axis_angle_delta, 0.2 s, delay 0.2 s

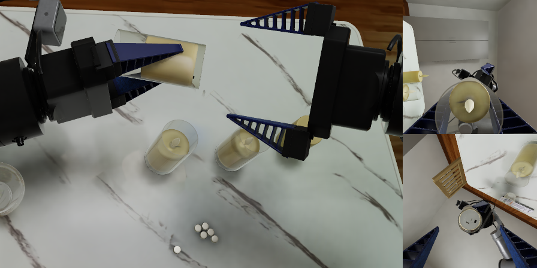R 389 -42 247, 40 75 -53, -83 5 -55, 103. L 412 33 223, 26 -94 23, -1 24 97, 52. Camera 151 199 716, 31 -34 -89, -11 -94 32

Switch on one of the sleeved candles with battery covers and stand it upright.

right position: 0.1 0.3 -0.2; rotation: 0.64 0.50 -0.58 1.7; gripper: 10.3
left position: 0.1 -0.1 0.3; rotation: -0.88 0.46 -0.10 1.5; gripper: 1.1
